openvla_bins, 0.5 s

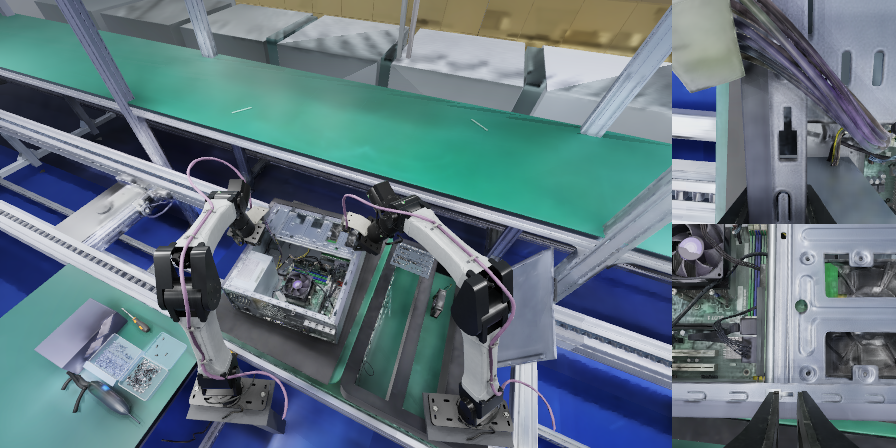R 63 67 841, -49 44 75, 32 -72 62, 9. L -265 57 917, 7 46 89, 95 25 -21, 22. Camera 890, 1 -64 -77

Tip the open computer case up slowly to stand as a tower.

108 133 128 128 131 132 24 110 123 128 132 130 134 0
